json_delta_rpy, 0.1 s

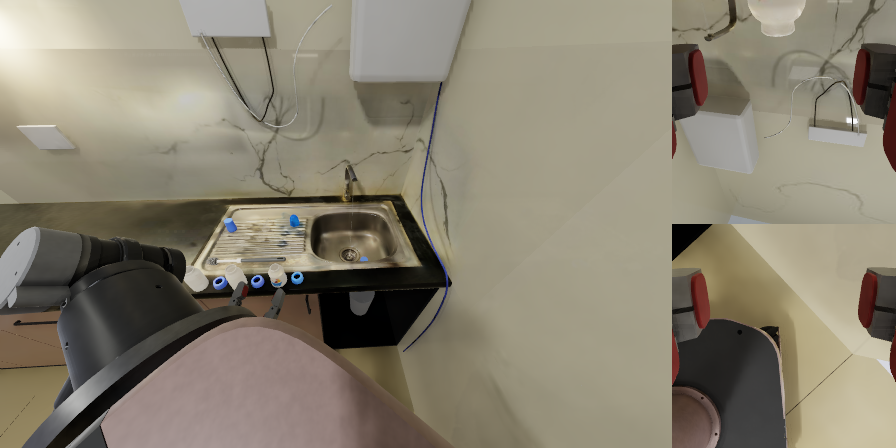R 221 -259 -270, 41 -3 -91, -9 -100 -1, 106. L 172 405 103, 89 41 21, -43 90 6, 106. Base. Head 35 42. Camera 63 43 645, 61 43 -67, 58 -81 0

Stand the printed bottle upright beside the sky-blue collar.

{"left": {"position": {"x": -0.6, "y": -1.4, "z": 0.5}}}
